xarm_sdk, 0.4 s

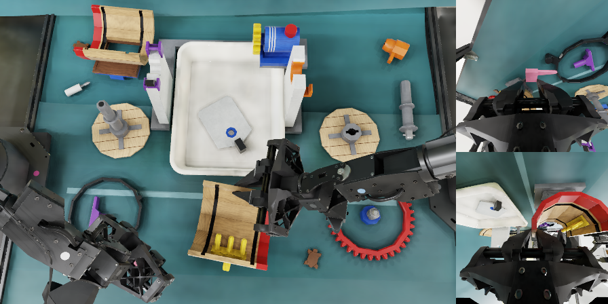R -29 -11 103, 10 69 -71, -99 16 2, 8. L -145 143 80, 4 -22 -97, 65 75 -14, 25. Camera -176 0 785, 30 2 -95, 3 -100 -1
right.set_servo_cartesian([-29.4, -11.5, 103.2, 178.3, 44.5, -100.5])
right.set_gripper_position(96)
left.set_servo_cartesian([-144.9, 142.9, 80.3, -171.5, 10.0, 140.3])
left.set_gripper_position(307)

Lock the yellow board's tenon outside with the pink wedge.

right.set_servo_cartesian([-29.4, -11.5, 103.1, 178.3, 44.6, -100.6])
right.set_gripper_position(0)
left.set_servo_cartesian([-157.7, 139.3, 82.4, -169.4, 5.5, 168.3])
left.set_gripper_position(177)
